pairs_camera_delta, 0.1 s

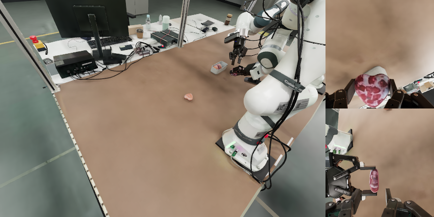R 533 -333 1031, -17 98 2, -38 -8 92, 48. L 517 -257 1026, -41 -6 91, -90 -13 -41, 61. Camera 673, 8 -66 -75

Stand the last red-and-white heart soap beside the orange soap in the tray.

R: position x=+0 y=+3 z=-1 rotation rx=-0.5 ry=-1.3 rz=-0.3 grip=-1 | L: position x=+1 y=-2 z=+1 rotation rx=-0.1 ry=-0.5 rz=+1.7 grip=-40
